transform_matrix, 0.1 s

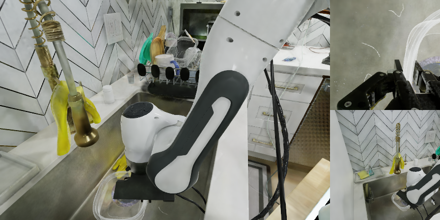R 392 401 64, 0 1 -100, 58 82 0, 18. Camera 85 534 618, 70 -47 -54, -56 -83 0
matrix: -0.818 0.576 -0.005 0.392 0.576 0.818 0.007 0.401 0.008 0.003 -1.000 0.064; gripper: 0.018

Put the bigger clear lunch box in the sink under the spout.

matrix: -0.815 0.579 -0.001 0.394 0.579 0.815 0.006 0.400 0.004 0.004 -1.000 0.064; gripper: 0.000
